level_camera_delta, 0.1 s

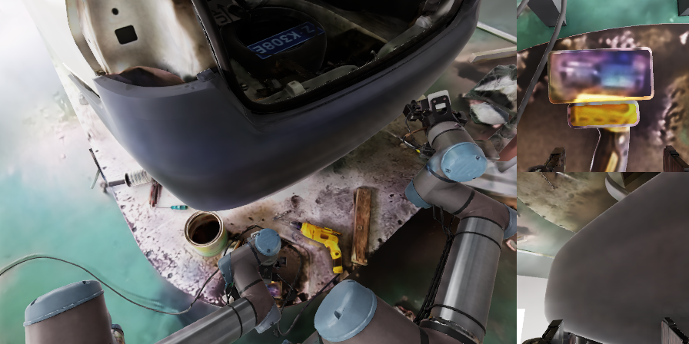R 517 514 578, 26 27 93, -97 2 26, 87. L 20 1004 210, 0 100 0, -100 0 10, 88. Camera 1097, -1 84 55, 100 1 0

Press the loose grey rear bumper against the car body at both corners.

R508505526507499500500 L500500500
